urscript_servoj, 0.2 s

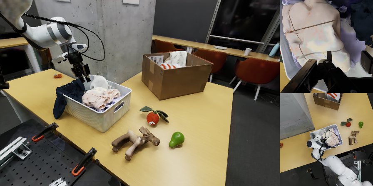R joints 24 38 3 -93 -28 119 42, 614 221 223, 4 -40 -92, -2 92 -40, 55. Camera 168 -435 621, 72 44 -54, 55 -83 6
servoj([0.4200, 0.6668, 0.0609, -1.6256, -0.4939, 2.0743, 0.7366])
rq_move(98)

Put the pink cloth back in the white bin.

servoj([0.3032, 0.4192, 0.1362, -1.8148, -0.3242, 2.1104, 0.5814])
rq_move(97)
